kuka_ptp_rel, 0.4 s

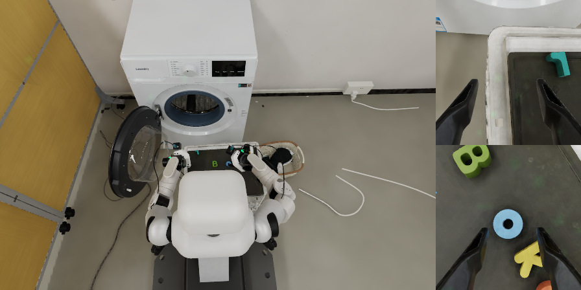R joints -38 -39 62 17 57 27 42, 351 -101 503, 27 53 -81, 89 -46 0, 35. L joints -25 15 -27 24 -38 18 46, 389 131 513, 72 -13 -68, -2 -98 17, 40. Camera -132 -11 1608, 46 -2 -89, -3 -100 1

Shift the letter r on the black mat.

R: GRIP(34.7)
L: PTP_REL {A1 -5.52, A2 -11.14, A3 -5.24, A4 17.91, A5 7.34, A6 0.03, A7 -12.95}
